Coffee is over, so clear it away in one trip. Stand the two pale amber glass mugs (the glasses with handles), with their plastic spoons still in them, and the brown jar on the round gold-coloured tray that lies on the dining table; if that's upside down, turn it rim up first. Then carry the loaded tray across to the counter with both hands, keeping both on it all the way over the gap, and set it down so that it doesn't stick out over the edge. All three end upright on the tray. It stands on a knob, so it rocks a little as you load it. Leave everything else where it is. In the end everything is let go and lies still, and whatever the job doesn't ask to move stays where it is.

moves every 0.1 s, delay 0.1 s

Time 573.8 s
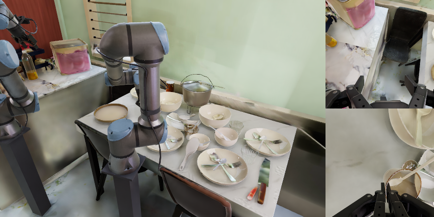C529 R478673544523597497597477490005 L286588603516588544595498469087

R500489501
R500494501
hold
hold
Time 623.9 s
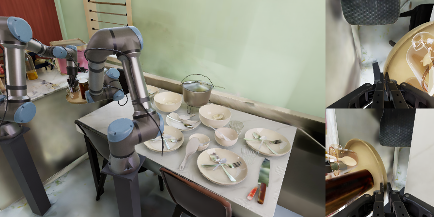C529 R377672587442574534564567463011 L331670616498595469580483442005

R486498509 L487500508
R485498509 L486500508
R485499509 L486499509
R485499508 L486499508
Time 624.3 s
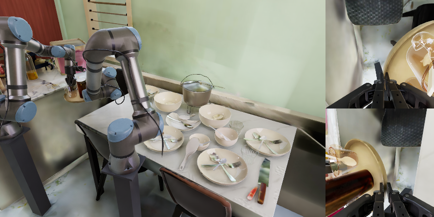C529 R372671590442574534564567462010 L326670620498595470579483441005

R486499508 L487499508
R486499509500501500490 L487500508
R485499509 L486500509499501500495
R485499509 L486500508
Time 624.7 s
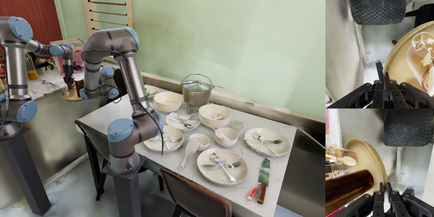C529 R367670593442574534564567462010 L321669623498595470579483441005

R485498509 L486499508
R486499509 L486500507
R486499509 L487500508
R485499509500501500490 L486500508
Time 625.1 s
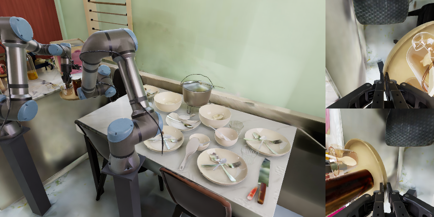C529 R362670596443574534563567461010 L316668626498595470579483441005

R485499509 L486500508499501500495
R485499508 L486500507
R486499508 L487500507
R486499509 L486500508
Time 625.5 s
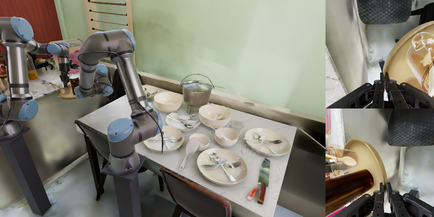C529 R357669599443574535563567461010 L311668630497595469578483440005

R485500509501501500490 L486501508
R485500509 L486501508500501500495
R485500509 L486501508
R486499510 L486500508
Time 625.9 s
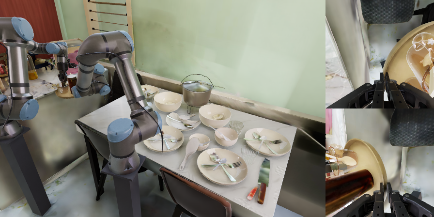C529 R352669602443574536563567461010 L306668633497595470578483440005

R485499509 L486501508
R486499508 L486501507
R485500508500501500490 L486501508
R485500509 L486501508
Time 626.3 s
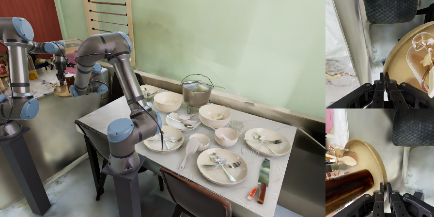C529 R347668605443574536563567461010 L301667636497595470578483439005

R485500509 L486501509499501500495
R486501509 L487501508
R486501509 L487501507
R486501509 L486501507
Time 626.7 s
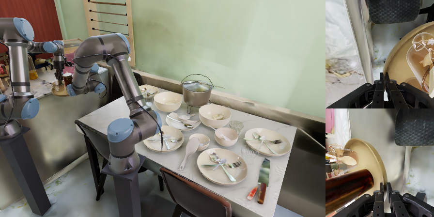C529 R342668608443574536562567460010 L297667640497595470577483439005

R485501509500501500490 L486502507
R486500509 L486502507
R485501509 L486502508499501500495
R486500509 L486502508
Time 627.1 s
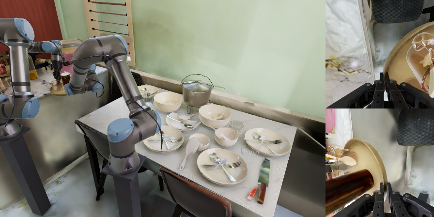C529 R337668611444574537562567460010 L292667643497595470577483439005

R485501509 L486502508
R486501509 L486502507
R486501509500501500490 L486502507
R486501509 L486502507
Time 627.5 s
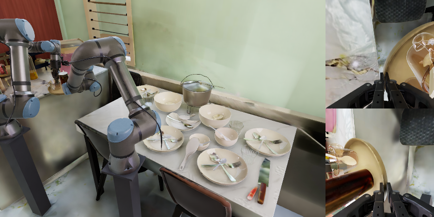C529 R331668614444574537562567460010 L287667646496595470577483438005

R485501509 L486502508499501500495
R485501509 L486502508
R485501508 L486502507
R486501508500501500490 L486502507
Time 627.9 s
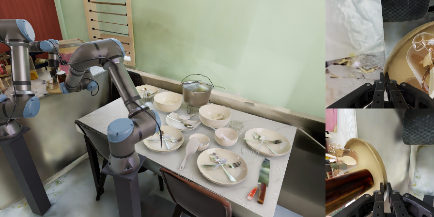C529 R326668617444574537562567459010 L282667650496595470576483437005

R485501509 L486502507
R486501509 L486502508
R486502509 L486502507499501500495
R486501509 L487502507
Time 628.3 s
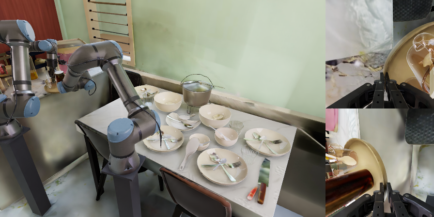C529 R321669620444574537562567458010 L277667653496595470576483437005

R485501509500501500490 L486502508
R486501509 L486502507
R486502509 L486503507
R486501509 L486503507
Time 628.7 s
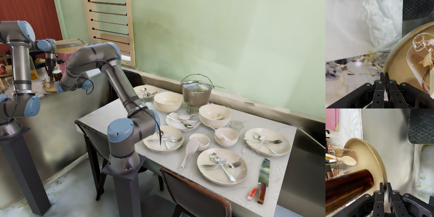C529 R316669623445574538561567458010 L272667656495595470575483437005

R485501509 L486503508500501499495
R486501508500501500490 L486502507
R485501509 L486502508
R486501509 L487502508
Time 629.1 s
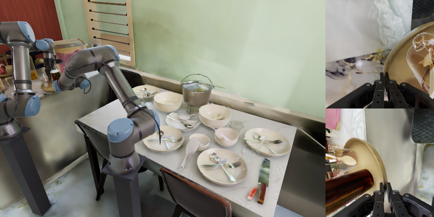C529 R311669626445574538561567458010 L267667659496595470575483436005

R485502509 L486502508
R486502508 L486502507
R486502508501501500490 L486502507499501500495
R486501509 L486503507
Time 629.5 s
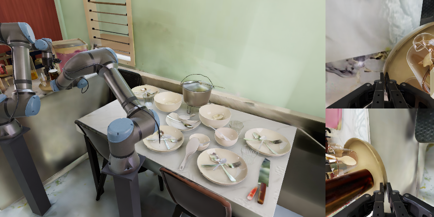C529 R306669629445574538561567457010 L263667663496595470575483436005

R485501509 L486503507
R486501509 L486503507
R486501509 L486502507
R486502509500501500490 L486502507
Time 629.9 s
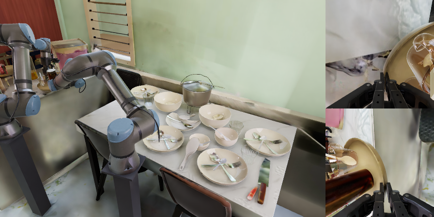C529 R301669632445574539561567457010 L258668666495595470574484435005

R485501509 L485502508
R486502508 L486503507499501500495
R486501509 L486503507
R486502509 L486502507
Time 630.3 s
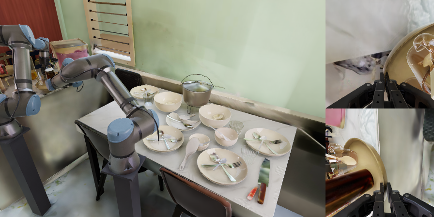C529 R296669635446574539560567457010 L253668669495595470574483435005

R486501509 L486502508
R486502509500501500490 L486503507
R486502508 L486503507
R485502509 L486503507499501500495
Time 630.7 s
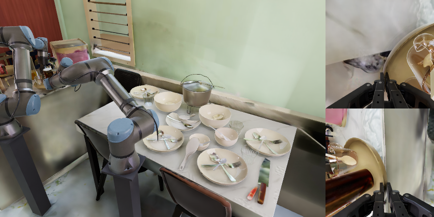C529 R291669638446574539560567457010 L248668673495595470574484434005

R486501509 L486502507
R485501509 L485502507
R486501509500501500490 L486503507
R486502509 L486503507
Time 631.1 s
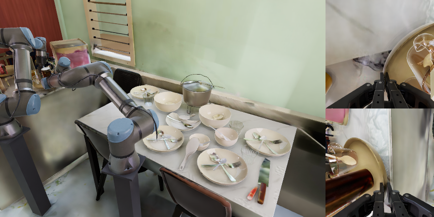C529 R286669641446574539560567456010 L243668676494595470573484434005

R487502509 L487504507
R487503508 L487503507499501499495
R486505508 L487505507
R486506508500501500491 L487507506
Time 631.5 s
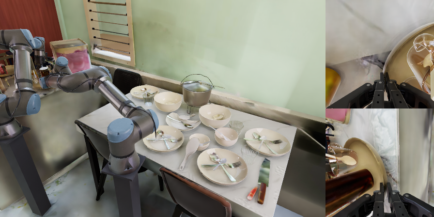C529 R281670644446574540560567456010 L238668679494595470573483433005

R491510506 L491511503
R496514503 L495515501
R500513501 L499514499
R500510501 L499512498
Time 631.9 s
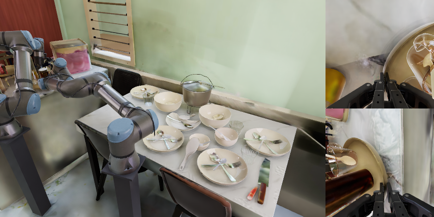C529 R278673646446574540559567455010 L236671681495595470572483433005

R500505500 L499507498
R500504500 L499505498
R500502500500500500518 L500504498499500500522
R500502500500500499518 L500504498499500500522
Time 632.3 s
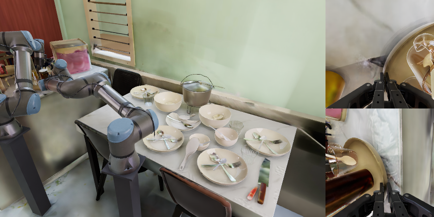C529 R278674646446574540559567455010 L236673681495595470572483433005

R500502500500500499518 L499504498499500500522
R501504500500500499507 L499503499499500500509
R501505500 L499503499
R501505500
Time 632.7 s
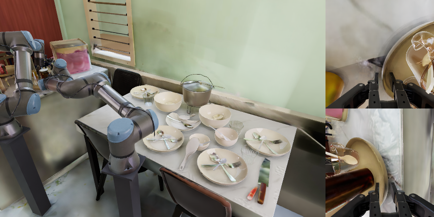C529 R278674646446574540560567456028 L236673681495595470572483433026

R501503500
R501504500
R501504500
R501503500
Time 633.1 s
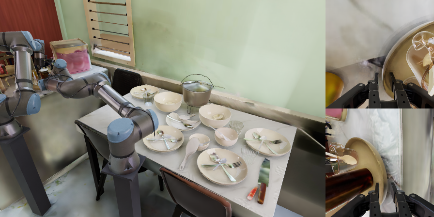C529 R278674646447574540560567456028 L236674681495595469572483433026

R501503500
R504499498 L500494501
R506493496 L500489503
R509488495 L501485505
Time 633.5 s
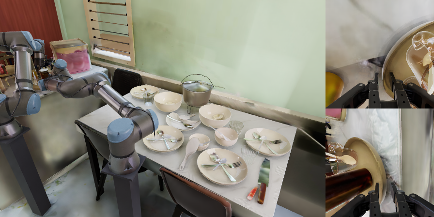C529 R278674645447575540560567455028 L235673681495595469572482433026

R508487495 L501484505
R508486496 L502484504
R507486497 L501484503
R506485498 L502484502
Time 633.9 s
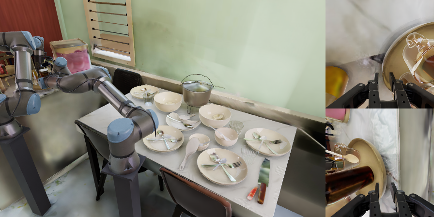C529 R281669643447575540560567456028 L235667682495595469572482433026

R505485499 L502483502
R505484500 L502482502
R505486500 L501481503
R505492500 L501487502
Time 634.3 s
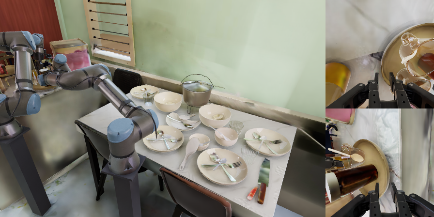C529 R281664642446574540560567456028 L236662683495595469572482433026

R504497501 L501493501
R503500502 L502498500
R503500502 L502498500
R503500502 L501498500
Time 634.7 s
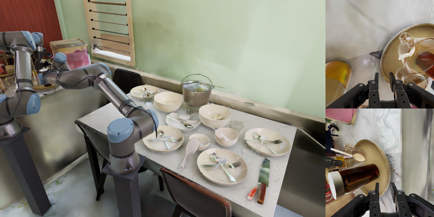C529 R282662642447574540560567456028 L236660683495595469572482433026

R503502502 L501497501
R502500502 L501498501
R502500502
R503502502
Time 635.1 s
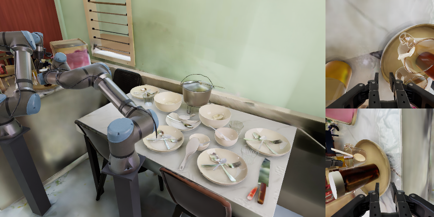C529 R282662642446574540560567456028 L236660683495595469572482433026

R503502502
R503502502
R503502502
R503502502
R503501502
R502500502
R502500502
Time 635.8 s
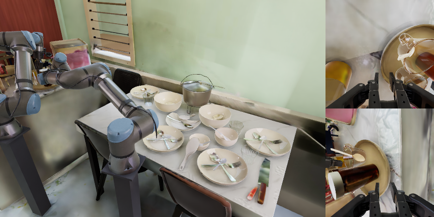C529 R282662642447575540560567456028 L236660683495595469572482433026

hold
hold
hold
hold
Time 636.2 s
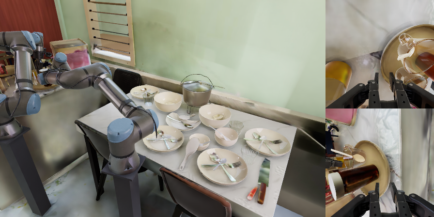C529 R282662642447575540560567456028 L236660683495595469572482433026

hold
hold
hold
hold
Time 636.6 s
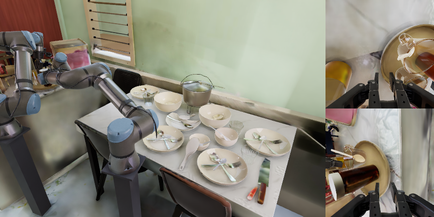C529 R283662642447575540560567456028 L236660683495595469572482433026

hold
hold
hold
hold
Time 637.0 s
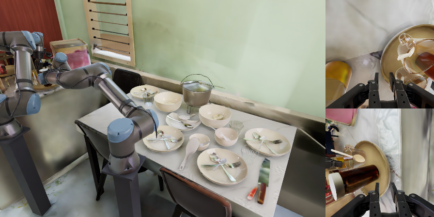C529 R283662642447575540560567456028 L236660683495595469572482433026

done
